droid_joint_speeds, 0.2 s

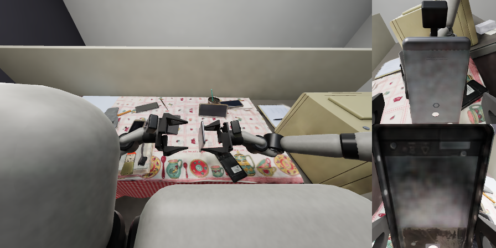R joints -50 64 -86 -110 26 -49 -23, 336 -4 163, -2 100 -3, 93 3 36, 75. L joints -50 77 -84 -113 33 -57 -33, 326 64 198, 0 -100 0, -93 0 -36, 89. Torso joints 600. Base. Camera 63 61 508, 71 0 -70, 0 -100 0

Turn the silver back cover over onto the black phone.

[0.03, 0.02, -0.02, -0.04, 0.00, -0.01, 0.07, 0.62, 0.00, -0.03, 0.00, -0.04, -0.05, 0.05, 0.07, 0.00, 0.000, 0.000, 0.000, 0.00]
